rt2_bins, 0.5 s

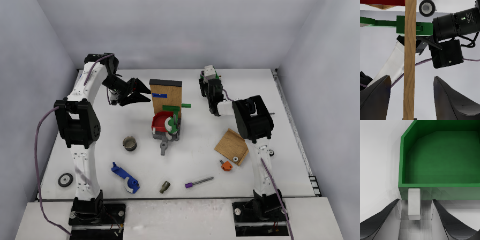R 622 -152 26, 95 14 -27, 19 -97 18, 28. L 422 125 183, -8 -71 -70, 100 -8 -4, 40. Camera -109 9 852, 53 -2 -85, -2 -100 1

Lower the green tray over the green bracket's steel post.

0 127 138 133 130 121 133 178 128 128 128 128 128 128 146
